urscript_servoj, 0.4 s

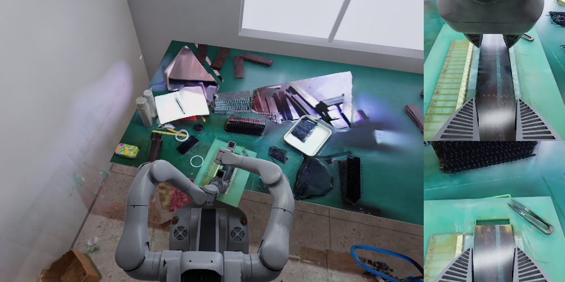R joints 9 -20 -126 -78 160 5 -56, 678 -142 35, 45 -20 -87, -40 -92 1, 62. L joints -22 1 144 -112 -146 -28 39, 536 -91 35, 60 -25 -76, -37 -93 1, 64. Camera -114 -37 1420, 56 1 -83, 2 -100 0
servoj([0.1644, -0.3447, -2.1934, -1.3581, 2.8003, 0.0906, -0.9750]) # right
rq_move(123) # right
servoj([-0.3794, 0.0253, 2.5142, -1.9545, -2.5483, -0.4932, 0.6875]) # left
rq_move(120) # left

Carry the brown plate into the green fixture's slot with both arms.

servoj([0.1408, -0.3216, -2.1822, -1.3049, 2.8178, 0.0847, -0.9831]) # right
rq_move(96) # right
servoj([-0.3787, 0.0280, 2.5390, -1.9370, -2.5328, -0.4711, 0.6477]) # left
rq_move(97) # left
